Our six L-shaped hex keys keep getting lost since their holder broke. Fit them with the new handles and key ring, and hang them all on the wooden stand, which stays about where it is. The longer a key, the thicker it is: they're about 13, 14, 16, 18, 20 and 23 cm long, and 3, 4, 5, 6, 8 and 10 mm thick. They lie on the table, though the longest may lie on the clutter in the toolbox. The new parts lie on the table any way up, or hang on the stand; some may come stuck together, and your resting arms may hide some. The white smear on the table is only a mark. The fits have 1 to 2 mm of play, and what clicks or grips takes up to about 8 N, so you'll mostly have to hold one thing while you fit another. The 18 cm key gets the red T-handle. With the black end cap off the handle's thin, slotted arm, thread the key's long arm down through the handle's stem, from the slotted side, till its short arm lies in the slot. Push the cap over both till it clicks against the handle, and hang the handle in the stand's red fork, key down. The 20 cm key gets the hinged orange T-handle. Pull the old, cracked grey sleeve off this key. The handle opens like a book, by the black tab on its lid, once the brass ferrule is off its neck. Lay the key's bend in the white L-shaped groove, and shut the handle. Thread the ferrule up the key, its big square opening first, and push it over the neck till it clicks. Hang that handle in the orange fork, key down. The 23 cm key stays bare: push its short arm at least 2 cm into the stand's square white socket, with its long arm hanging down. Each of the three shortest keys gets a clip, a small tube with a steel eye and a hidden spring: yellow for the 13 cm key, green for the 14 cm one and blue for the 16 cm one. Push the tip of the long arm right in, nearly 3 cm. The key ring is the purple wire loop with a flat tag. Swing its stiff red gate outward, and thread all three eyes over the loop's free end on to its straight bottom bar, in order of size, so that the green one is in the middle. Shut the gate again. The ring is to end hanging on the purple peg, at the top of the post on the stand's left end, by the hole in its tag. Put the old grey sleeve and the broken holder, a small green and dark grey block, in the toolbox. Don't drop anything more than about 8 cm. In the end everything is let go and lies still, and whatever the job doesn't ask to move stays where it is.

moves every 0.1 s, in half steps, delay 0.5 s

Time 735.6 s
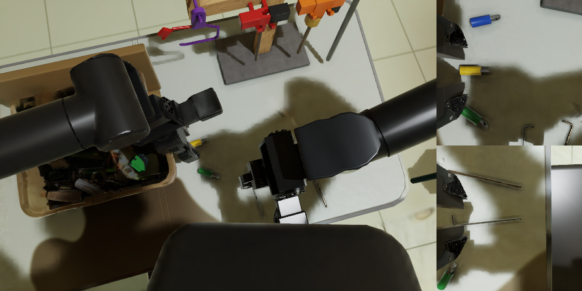C577 R529692275497600502403497476023e608593292 L489693298524597509536500407033e416598254

R495508494e492514499
R494506494499496497500
R495506496
R494506498501496498500
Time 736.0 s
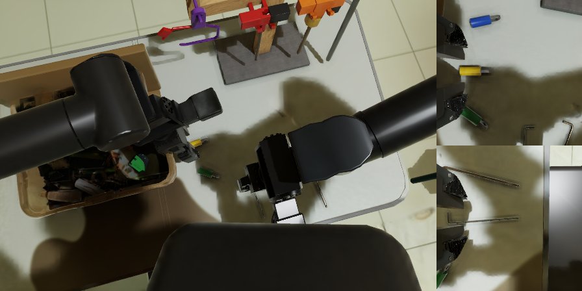C577 R529694273498600501404498474023e606594293 L489693298524597510536500407033e416598254

R495506496501496498500
R495506496
R499504497
hold
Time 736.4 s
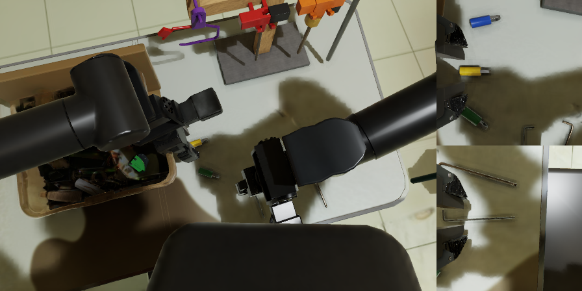C577 R528695272500600501404500471023e604596294 L489693298524597510536500407033e416598254

hold
hold
L500508500
L502514501
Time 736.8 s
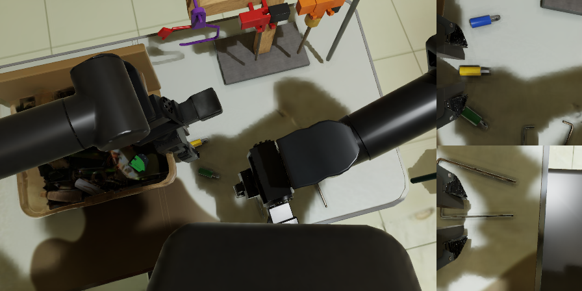C577 R527696271501600501405501469023e602597294 L489693298524597510536500407033e416598254

L503516499
L503516497
L501514498501502498500
L501510498
L499508497
L501510498
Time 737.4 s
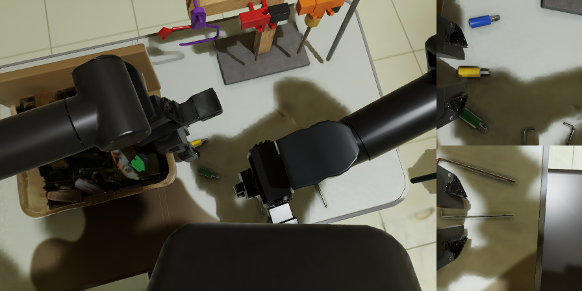C577 R527696271501600501405501469023e602597294 L489695298524597510536501407033e416599254

L501512498
L503512499
L503510499
L503510499
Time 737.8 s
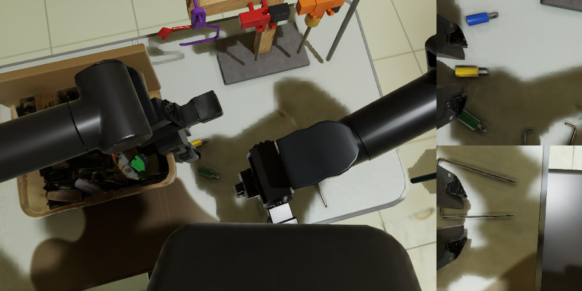C577 R527696271501600501405501469023e602597294 L489697298525596510535501406033e417600254

L503512499
L502510501
L502510501
L503510499
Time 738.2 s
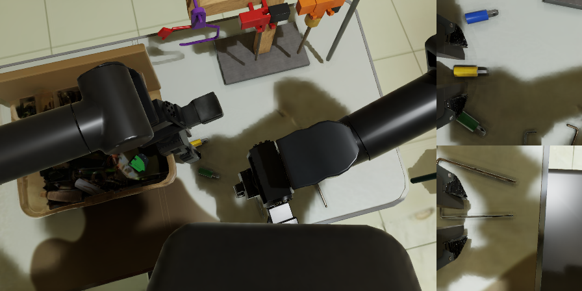C577 R527696271501600501405501469023e602597294 L490698298525596510535501406033e417601254

L503512497
L503508499
L501504498500500500468
L501502498500500500468
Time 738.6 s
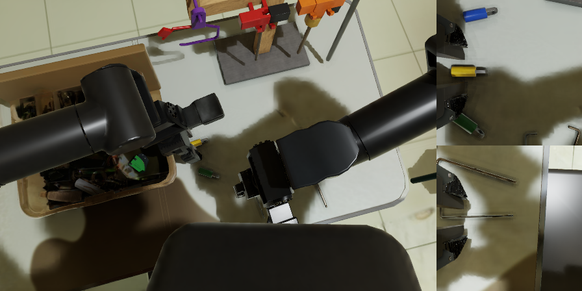C577 R527696271501600501405501469023e602597294 L490700299525596510535501406033e418602254

L501502498500498500476
L501500498500498500487
L499500497498500499486
L499500497498500499486
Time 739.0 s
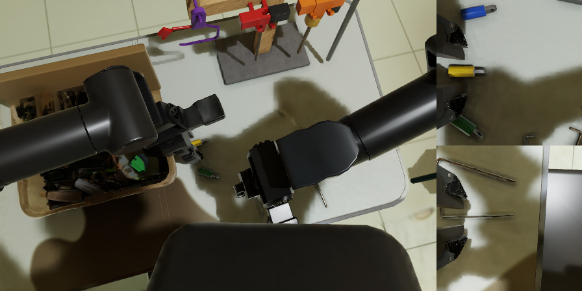C577 R527696271501600501405501469023e602597294 L491702299525596510535501406029e418602254

hold
hold
hold
hold
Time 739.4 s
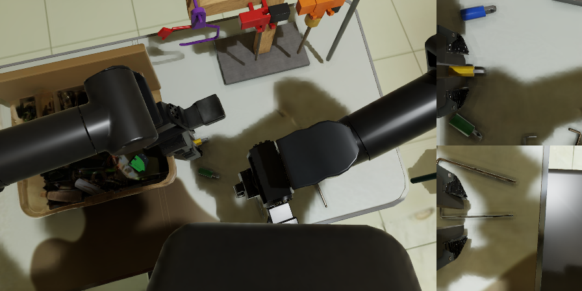C577 R527696271501600501405501469023e602597294 L491702299525596510536501407015e418603254

R500504500500498500489
R500510500500498500489
R501512498500498500491
R501510496
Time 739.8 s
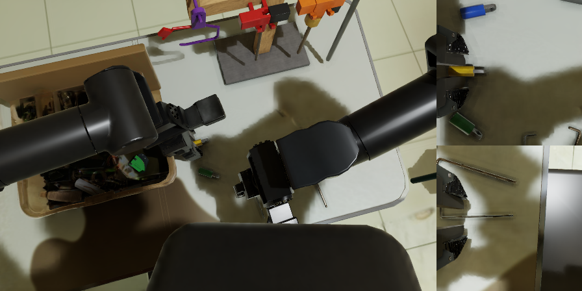C577 R527696271501600501405501469023e602597294 L491702298525596510535500407015e418602254

R501510496497498501500
R501510498
R502510501
R501512498
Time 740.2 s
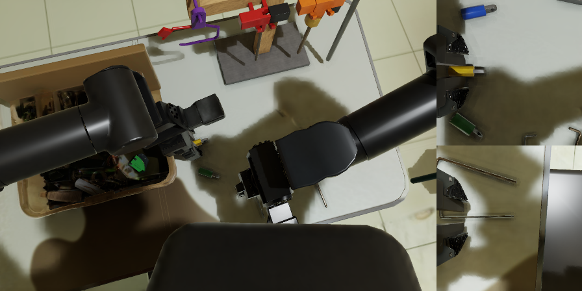C577 R527697271501600501405501468015e602597294 L491702299525596510536500407015e418602254

R499512497
R499508497
R500506500
R500506500
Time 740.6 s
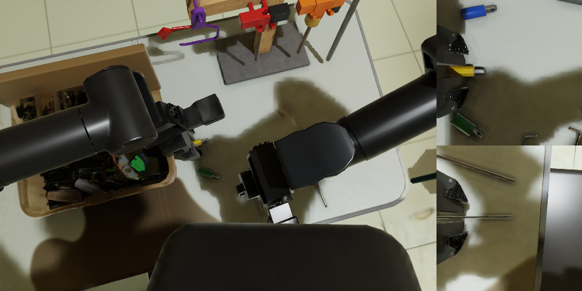C577 R527699271501600501405501468013e602598294 L491702299525596510536500407015e418602254

R498506499
R499506497
R499506497
R500500500
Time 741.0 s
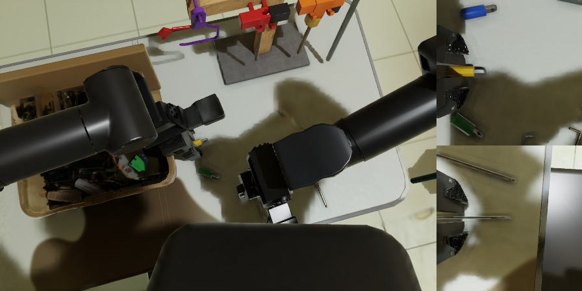C577 R527701271501600501405501468013e601599294 L491702298525596510536500407015e418602254

hold
hold
hold
R500500500500500500488
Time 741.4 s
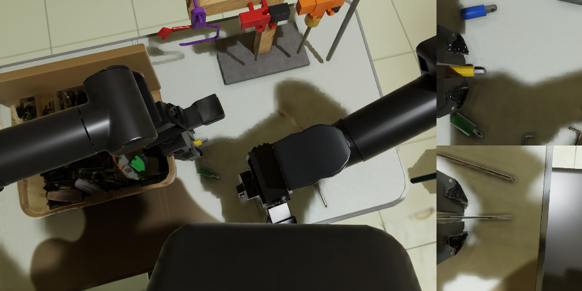C577 R527702271501600501405501468013e601599294 L491702298525596510536500407015e418602254

R500500500500500500488
R500500500500500500492
hold
hold
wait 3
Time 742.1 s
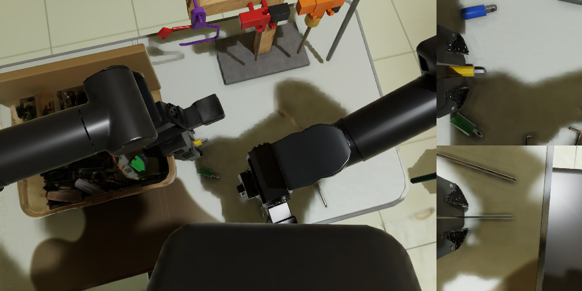C577 R527702271501600501405501467003e601599294 L491702298525596510536500407015e418602254

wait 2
R497472497497502501498 L500472500
R495444496495502503498 L502442501503502499490
R489452501494502506498 L506440506506504494490
R489478501493504508498 L507458504507504492490
R490492497491504508498 L506470502505504491490
R490494497492504506498 L510468503505506491490
R492494499492504506498 L507468504507506492490
R492494498490504505498 L508468502507506492490
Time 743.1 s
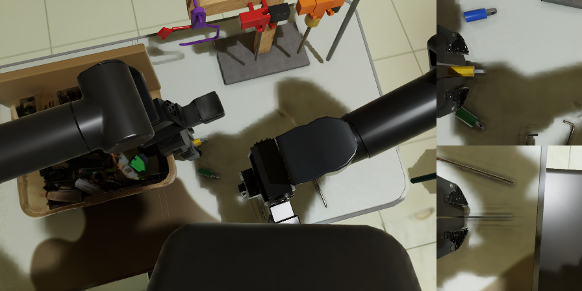C577 R527696270500600498405499469003e603597294 L491695298526596510535500406015e417600254

R494494500492504504498 L506474502506504494490e486502485
R491494501494504506498 L508474502506504494490e486502483
R490494497491504508498 L509472499505504491490
R492496498490504505498 L508470501506506489490
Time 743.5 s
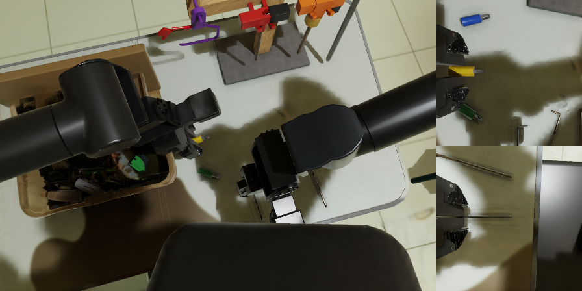C577 R526694269495599491404493472003e606595293 L492689297532594511532500405015e413597251

R492496498492504506498 L508468502507506490490
R492496499492504506498e513508492 L508468502507506490490
R491496495489504507498 L509470499506506489490
R492496498492504506498 L506476502504504493490
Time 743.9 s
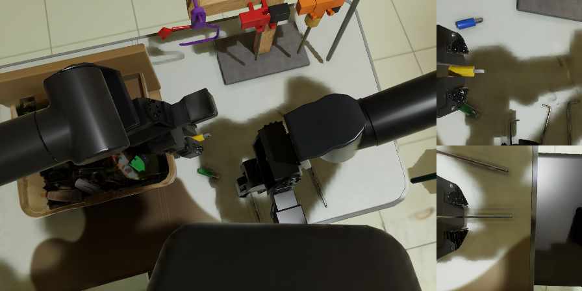C577 R524694269491598485404487475003e608595292 L493684297537592513529502404015e409596248

R494496498492504504498 L506476500506504494490
R490496497492506506498 L509470499507506490490
R490496499489506507498 L508470496508506488490
R491496495489504507498 L507470498507506490490
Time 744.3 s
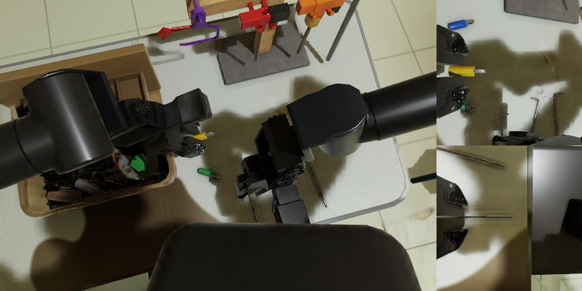C577 R523693268487597478404482479003e610595291 L495678296544588515525503403015e406594244

R492496499489506507498 L508470494506508489490
R492496498490504505498 L507474498507506490490e489506475
R492496499492504506498 L506476495507504490490e486508470
R489494494489506509498 L510476488506506487490
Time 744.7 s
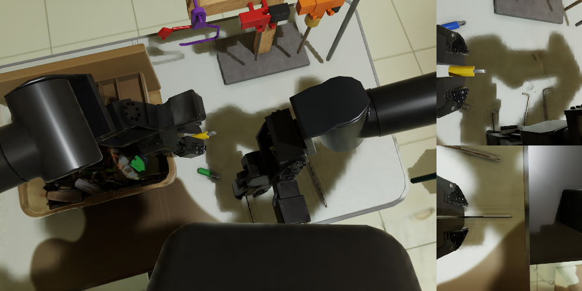C577 R522693267482594473404477484003e611596290 L496673296550585516522505403015e403593240

R491494495487506508498 L511472487508508488490
R490496497487506508498 L508474488508508488490
R490496497489506507498 L508476488506508487490
R493496496487506506498 L506480487506506487490
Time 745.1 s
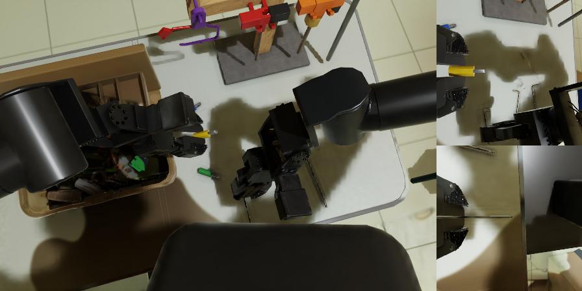C577 R520692266477591466405472489003e613597290 L497668295557580517518508402015e400592234

R489494494487506508498 L508480482508508488490
R488496498487506508498 L509480478507508485490
R489494496487506508498 L509480480507508485490
R492496498489504507498 L505486485505506491490
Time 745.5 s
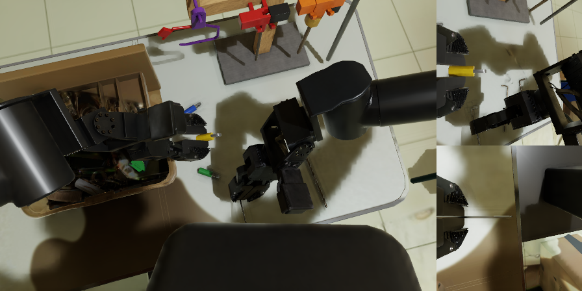C577 R518691264470586459406465495003e614598289 L499662292565574517514511402015e397593228

R493496496489506507498e505516491 L505488483506506489490
R489496496487506508498 L509484478507508485490
R487494494485506508498 L506488475507508485490
R489494496485508508498 L506486475509508486490
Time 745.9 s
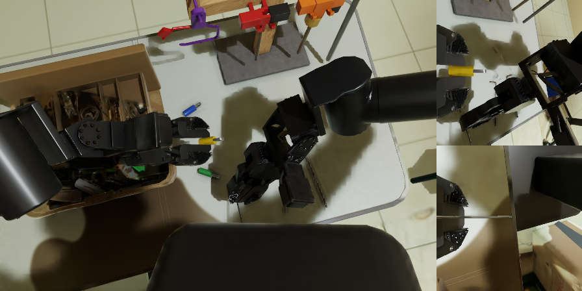C577 R516690263463580452408460503003e614599288 L501658289573566517510515402015e395593222

R492496498489506507498 L504492482505506491490
R493498496492504506498 L504494480503506490490
R489494494489504507498 L507492477506508487490
R487494494486506510498 L507494473506508487490
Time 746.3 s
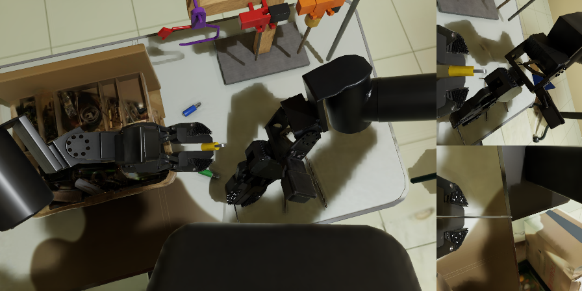C577 R515689262457573447411456510003e614602287 L502654285579559516506519402015e393593217

R489496496484508510498 L507494471506508487490
R493498496490504505498 L505496478506506489490
R493496496490504505498 L503500478505506491490
R489494494489504507498 L504500474506506489490
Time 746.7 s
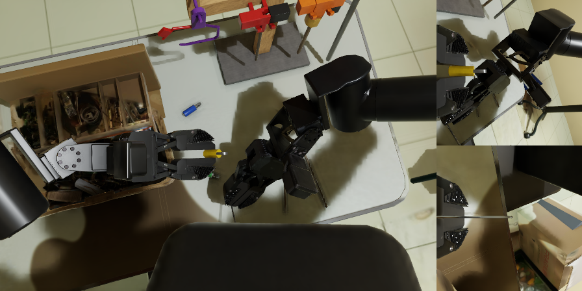C577 R513689261452566443414453518003e614604286 L504652281585551515503523403015e392593213

R490496497487506508498 L508500469506506487490
R489494496487506508498 L508502469506506487490
R490498497487506506498 L507502471506508489490
R489496494489504507498 L505506470504506489490
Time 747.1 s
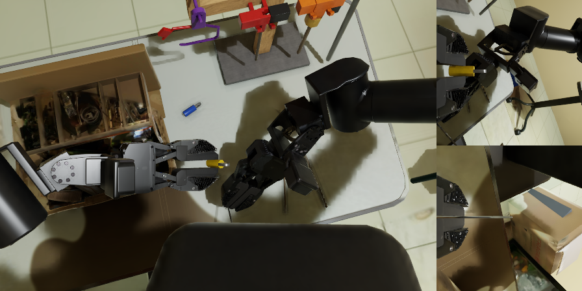C577 R511688260446558439417450526003e613606286 L505650276589543512500527404015e392595210

R491496495489504507498 L505506470504506489490e504520489
R491494495489504507498e497522489 L508508469505506491490e506522489
R492496498490506505498e499522489 L507506471506506489490
R491496495489506507498 L508506469506506489490
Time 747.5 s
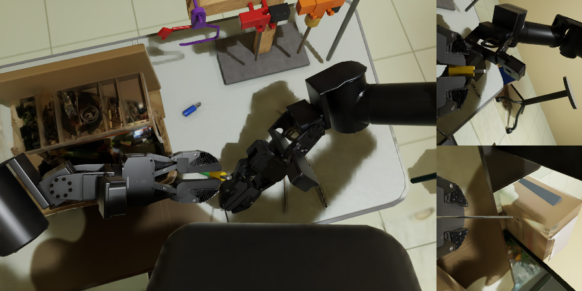C577 R509687259441549437421449534003e612609285 L506650271593535510498531405015e392596207

R491494495489504507498 L508508469506506489490
R494498498494502505498 L507504479502504492490
R494498500495502503498 L506508481502504494490
R492496498492504504498 L507508477504506493490
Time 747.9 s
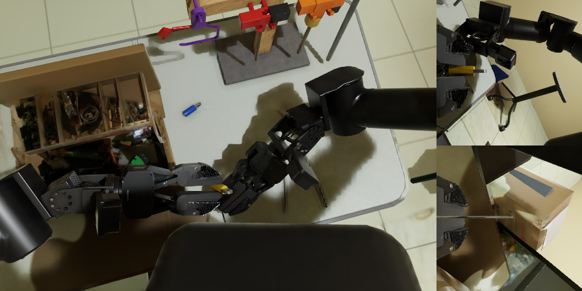C577 R508686258436542435425448540003e610613284 L507651265596528507497535406015e393599206

R493494496492504506498 L508512469503506490490
R494496494492504506498 L508510469503506490490
R490494497492504506498 L508512469503506490490
R493496496492504506498 L509510471505506491490
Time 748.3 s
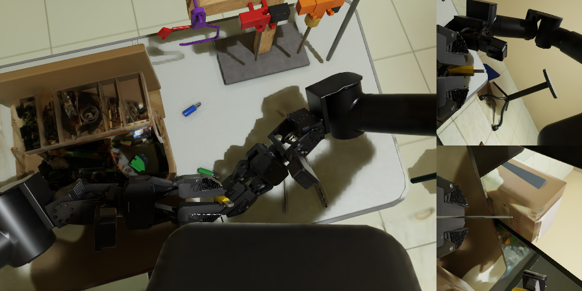C577 R507686257433536435428448545003e610616283 L508652260598522505496538408015e393601205

R492496498492504506498 L507512471504504493490
R494496498492502504498 L505508477502504494490
R497494497 L505508478502504494490
R499494496 L507506479502504492490
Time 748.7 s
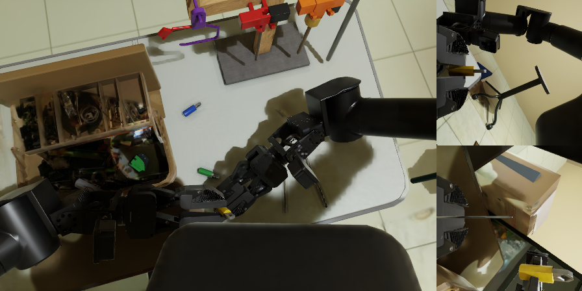C577 R506685256430529435431448550003e608618282 L509653255599516501495541409015e394604206

R500494494499500502498 L507508477502504492490
R499494496 L507508479502504494490
R499492496 L505506483501504496490
R499492497497500501498 L505504485503504497490
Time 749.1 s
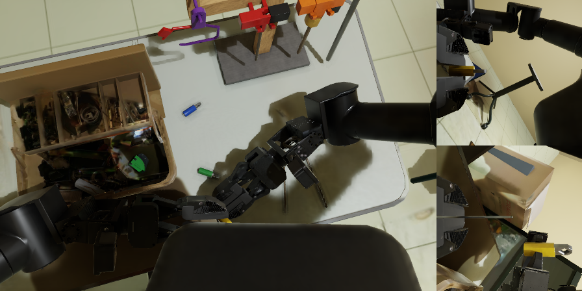C577 R504684256428524435434449555003e607620281 L510655251599511499494543410015e395607206

R499494497 L505504485504502495490
R501496496 L504504487
R502496494 L504504489501502496490
R501496496499500502498 L504500489
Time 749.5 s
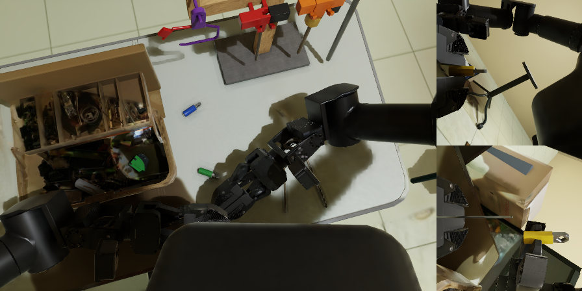C577 R505684255428523435434449555003e607620281 L511657247600507497494545411015e396609207

R499496497 L504502489501504496490
R499496497 L504502489
R498496499 L504504489501502496490
R499494497 L504502487
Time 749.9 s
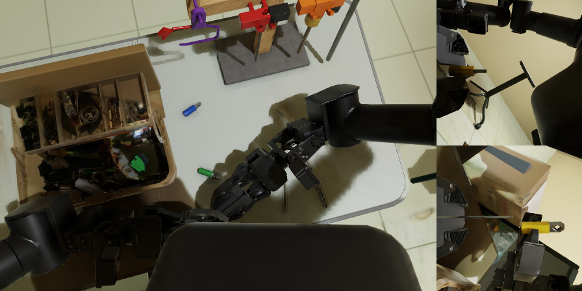C577 R505682255427522435435449556003e608620281 L511658245600505496494547412015e397611207

R498494499499502502498 L504502487501502496490
R498494499 L504500489503504497490
R499496497 L504502489503504497490
R499494497 L503502490e506516494
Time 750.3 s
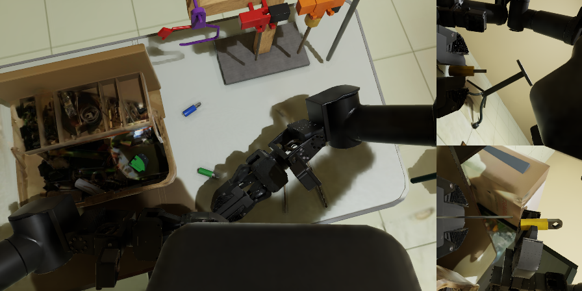C577 R505682254427521435435449556003e608620280 L511659243600503495494547412015e398612208

R498496499 L504502493e506512494
L503498497
hold
hold
